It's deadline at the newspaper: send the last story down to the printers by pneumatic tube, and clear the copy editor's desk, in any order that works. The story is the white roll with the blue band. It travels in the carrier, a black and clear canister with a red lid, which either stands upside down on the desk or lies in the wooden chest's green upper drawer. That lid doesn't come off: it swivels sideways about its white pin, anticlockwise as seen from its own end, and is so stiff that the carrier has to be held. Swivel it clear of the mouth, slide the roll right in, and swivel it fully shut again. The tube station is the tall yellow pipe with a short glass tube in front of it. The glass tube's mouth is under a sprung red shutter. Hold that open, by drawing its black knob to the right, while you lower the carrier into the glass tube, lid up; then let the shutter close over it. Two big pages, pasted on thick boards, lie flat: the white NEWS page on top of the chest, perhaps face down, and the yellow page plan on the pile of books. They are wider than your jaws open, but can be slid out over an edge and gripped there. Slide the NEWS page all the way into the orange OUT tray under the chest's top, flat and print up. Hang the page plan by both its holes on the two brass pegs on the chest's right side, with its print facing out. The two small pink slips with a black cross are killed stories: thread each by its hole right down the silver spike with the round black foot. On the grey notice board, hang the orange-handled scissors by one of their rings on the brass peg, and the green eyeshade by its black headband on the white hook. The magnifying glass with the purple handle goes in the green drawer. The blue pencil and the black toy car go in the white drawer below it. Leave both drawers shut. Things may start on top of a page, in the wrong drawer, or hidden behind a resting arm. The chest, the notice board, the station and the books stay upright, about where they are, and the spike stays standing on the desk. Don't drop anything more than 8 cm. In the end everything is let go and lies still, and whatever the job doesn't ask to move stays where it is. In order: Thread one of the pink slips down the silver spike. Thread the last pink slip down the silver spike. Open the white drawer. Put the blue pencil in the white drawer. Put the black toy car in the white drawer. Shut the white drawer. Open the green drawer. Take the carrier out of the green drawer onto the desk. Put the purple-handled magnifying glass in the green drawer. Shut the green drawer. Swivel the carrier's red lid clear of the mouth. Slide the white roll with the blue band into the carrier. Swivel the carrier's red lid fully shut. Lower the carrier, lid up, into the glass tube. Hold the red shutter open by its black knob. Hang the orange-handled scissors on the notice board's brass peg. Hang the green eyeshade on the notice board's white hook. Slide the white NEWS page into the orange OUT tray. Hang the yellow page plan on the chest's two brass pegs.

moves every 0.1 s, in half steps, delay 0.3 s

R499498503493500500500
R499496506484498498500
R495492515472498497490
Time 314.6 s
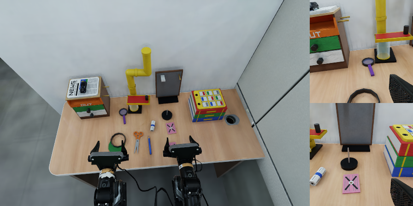C556 R523691328492531595600501508100 L442689325489527596599515507100

R495488522462498496490
R494490530456496495489
R494494535455496493493
R494504539454496492490
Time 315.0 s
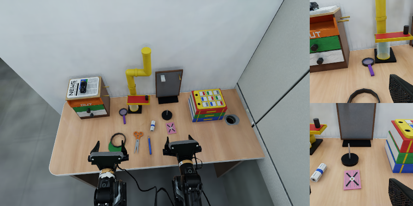C556 R522690329491543590600502509090 L442689325489527596599515507100

R494510542454496492493
R494518547454496492491
R494522549452496493493
R493530552452496493492
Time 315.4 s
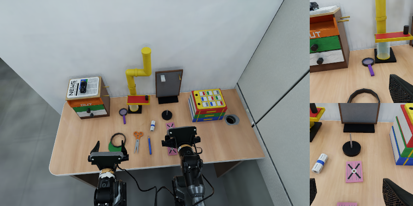C556 R521689336491565575599501511078 L442689325489527596599515507100

R492536553452494493495
R492546553454494492500
R493550548456494491500
R495538532468494492500
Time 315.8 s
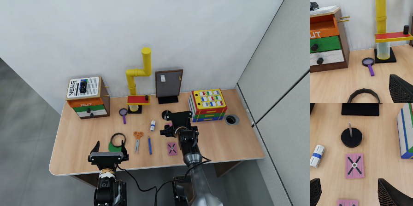C556 R519694347492585551599502512067 L442689325489527596599515507100

R497534525475496495500
R499534520478496495500
R499532520478496495500
R498528516481496496500
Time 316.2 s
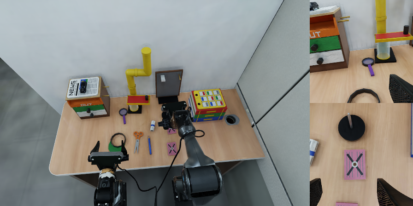C556 R518699353493593536599502514067 L442689325489527596599515507100

R499524513483496496500
R499520510486496497500
R498518508489496498500
R498518508489496498500
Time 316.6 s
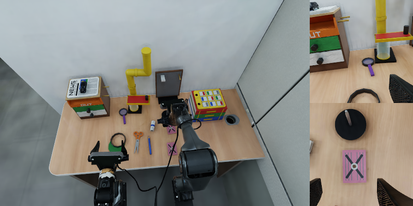C556 R518704356494596526599502514067 L442689325489527596599515507100

R498518508489496498500
R499516506491496497500
R499510503493496497500
R500506500
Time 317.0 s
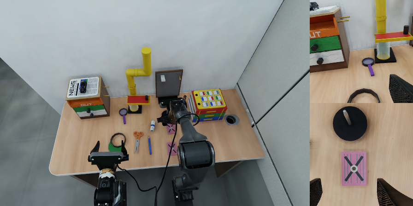C556 R517706358495598521599502515067 L442689325489527596599515507100

R502504499
R502504499
R502504499
hold
